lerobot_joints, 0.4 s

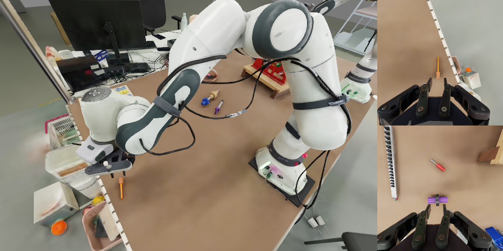R joints 1 29 15 -106 -20 149 -147, 678 -339 100, 23 0 -97, 4 100 1, 38. L joints 26 40 35 -102 -19 139 -91, 346 1111 69, -8 16 -98, 36 92 12, 38. Camera 4 1086 669, 47 -45 -76, -62 -78 7
{"right_j1.pos": 1.1, "right_j2.pos": 29.0, "right_j3.pos": 14.8, "right_j4.pos": -106.4, "right_j5.pos": -20.2, "right_j6.pos": 149.0, "right_j7.pos": -147.2, "right_grip.pos": 44, "left_j1.pos": 26.0, "left_j2.pos": 40.1, "left_j3.pos": 34.7, "left_j4.pos": -101.7, "left_j5.pos": -19.4, "left_j6.pos": 139.4, "left_j7.pos": -91.2, "left_grip.pos": 43}

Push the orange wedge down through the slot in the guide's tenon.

{"right_j1.pos": 1.1, "right_j2.pos": 29.2, "right_j3.pos": 14.8, "right_j4.pos": -105.8, "right_j5.pos": -20.1, "right_j6.pos": 148.6, "right_j7.pos": -147.2, "right_grip.pos": 43, "left_j1.pos": 25.5, "left_j2.pos": 40.5, "left_j3.pos": 35.1, "left_j4.pos": -101.3, "left_j5.pos": -18.8, "left_j6.pos": 138.7, "left_j7.pos": -91.9, "left_grip.pos": 43}
